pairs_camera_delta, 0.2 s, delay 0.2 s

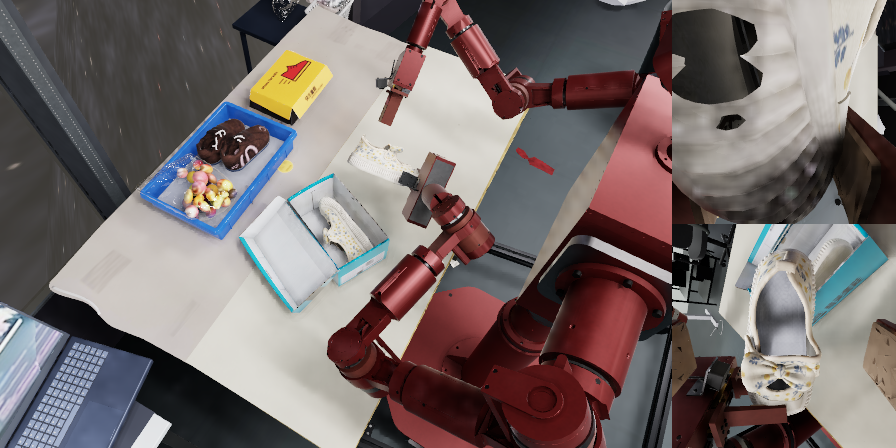R 111 -233 1080, -37 90 22, 2 -23 97, 74. L 185 -98 1103, -2 -27 96, 37 -90 -24, 34. Camera 1062, -1 -53 -85

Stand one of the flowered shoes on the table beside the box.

R: position x=+0 y=+0 z=+0 rotation rx=-0.1 ry=-0.1 rz=+0.0 | L: position x=+1 y=+2 z=+2 rotation rx=+0.1 ry=+0.1 rz=+0.3 grip=-34
